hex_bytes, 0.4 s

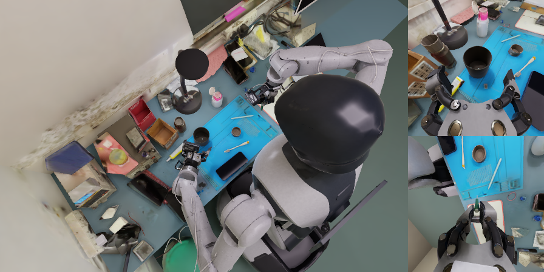R 275 1097 464, -15 94 -31, -43 22 88, 12. L -36 1188 288, 22 35 91, 97 1 -24, 121. Camera 1296, -1 96 27, 100 1 0

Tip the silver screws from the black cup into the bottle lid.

800800800800800800FFF71E81C9E07F8A117F7000
